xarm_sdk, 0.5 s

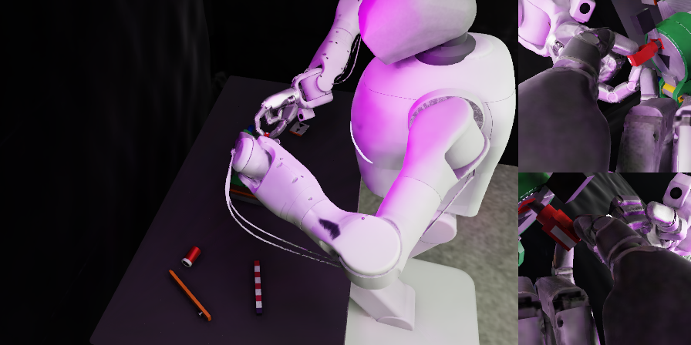R 406 19 214, 9 83 -55, -99 11 0, 12, tips -45 -84 197, -43 -102 196, -28 -77 98, -6 -78 91, 12 -85 82. L 390 78 235, -42 -69 -59, 89 -21 -40, 38, tips -50 73 197, -48 120 197, -26 79 99, -6 81 93, 13 87 83. Camera 227 890 994, 16 -67 -72, -97 -22 0
right.set_servo_cartesian([406.4, 18.7, 213.7, 179.7, 56.6, -96.8])
right.set_gripper_position(107)
right.move_thumb(-44.6, -83.7, 196.5)
right.move_index(-43.4, -101.7, 195.5)
right.move_middle(-28.0, -77.1, 98.0)
right.move_ring(-6.4, -77.6, 91.5)
right.move_little(12.4, -84.7, 81.7)
left.set_servo_cartesian([390.0, 78.3, 235.3, -145.7, 44.7, 102.5])
left.set_gripper_position(333)
left.move_thumb(-49.8, 73.4, 197.3)
left.move_index(-48.0, 119.9, 197.2)
left.move_middle(-26.3, 79.3, 99.1)
left.move_ring(-6.1, 81.5, 93.5)
left.move_little(12.8, 86.6, 83.1)

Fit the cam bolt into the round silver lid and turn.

right.set_servo_cartesian([406.9, 14.8, 207.4, 179.1, 61.2, -97.3])
right.set_gripper_position(0)
right.move_thumb(-44.8, -83.5, 196.6)
left.set_servo_cartesian([390.3, 78.4, 235.5, -145.6, 44.7, 102.6])
left.set_gripper_position(352)
left.move_thumb(-49.6, 73.8, 197.2)
left.move_index(-47.8, 119.2, 197.0)
